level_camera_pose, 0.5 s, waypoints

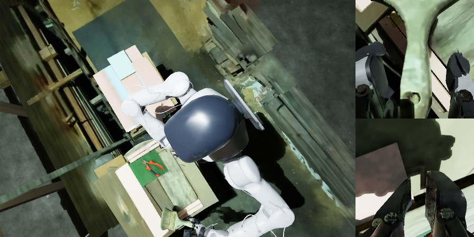R -5 1278 -52, 21 91 -36, 45 -42 -79, 13. L 62 1111 -467, -67 74 5, 11 3 99, 55. Camera 1297, 0 99 17, 100 0 0
R499820237521591464545458421013 L516778133433574505511503599055

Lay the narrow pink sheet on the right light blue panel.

R497813239520591463545458421014 L516778133433574505511503599014
